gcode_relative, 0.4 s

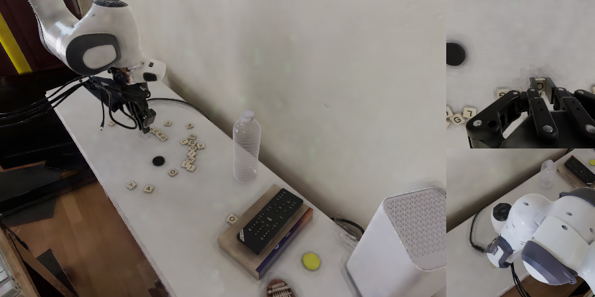R 479 34 29, 0 1 -100, 2 100 1, 18. Camera 177 -588 575, 51 50 -70, 69 -73 -3

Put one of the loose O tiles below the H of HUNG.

G91 G1 X-1.1 Y-0.2 Z-0.4 A0.2 B0.1 C-1.1 S0.0
